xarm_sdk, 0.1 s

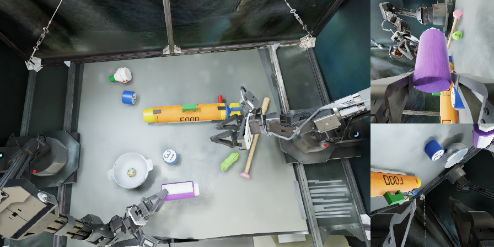R 5 -119 164, 14 89 -43, -72 39 57, 51. L -158 53 93, 48 -88 5, 1 -5 -100, 52. Camera -181 -17 835, 32 -1 -95, -9 -100 -1
right.set_servo_cartesian([5.2, -119.5, 163.5, 126.9, 44.5, -161.3])
right.set_gripper_position(707)
left.set_servo_cartesian([-158.3, 53.3, 93.2, -87.3, -1.0, -151.3])
left.set_gripper_position(724)

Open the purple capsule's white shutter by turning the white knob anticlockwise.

right.set_servo_cartesian([-34.2, -124.6, 156.6, 117.5, 37.8, -168.1])
right.set_gripper_position(711)
left.set_servo_cartesian([-161.9, 51.9, 99.0, -86.5, -2.6, -151.9])
left.set_gripper_position(485)
